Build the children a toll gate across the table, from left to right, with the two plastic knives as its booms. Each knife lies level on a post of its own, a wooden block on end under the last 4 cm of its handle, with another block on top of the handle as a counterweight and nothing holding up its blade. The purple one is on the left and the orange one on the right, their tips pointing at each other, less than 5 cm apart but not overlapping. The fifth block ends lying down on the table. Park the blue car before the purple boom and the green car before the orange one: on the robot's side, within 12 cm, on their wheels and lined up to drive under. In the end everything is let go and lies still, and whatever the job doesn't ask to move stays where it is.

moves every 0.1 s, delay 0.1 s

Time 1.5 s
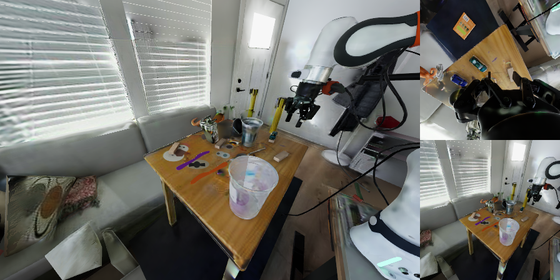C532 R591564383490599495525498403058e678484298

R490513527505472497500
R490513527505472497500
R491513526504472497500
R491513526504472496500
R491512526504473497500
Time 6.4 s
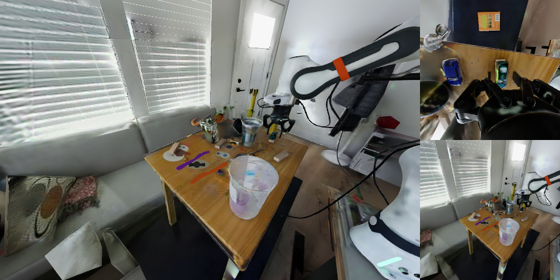C532 R584588399501600500582499443058e656480313

hold
hold
R500499499500500501460
R500499499500500501460
R500499499500500501460
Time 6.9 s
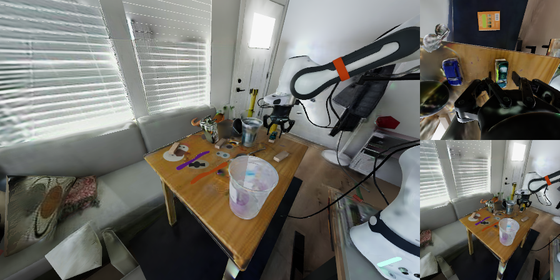C532 R584588399500600500582500443050e656480313

R501499499500500500460
R501499500500500500464
R501500500500500500472
R501500500500500500472
R501500500500500500472
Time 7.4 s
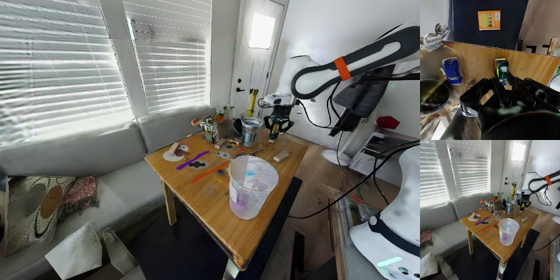C532 R584588399500600500582500443028e657480313

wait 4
R500490500
R500481500
R501477499500507499490
R503475497500515499490
R506478495500521498490
R509482493500525497490
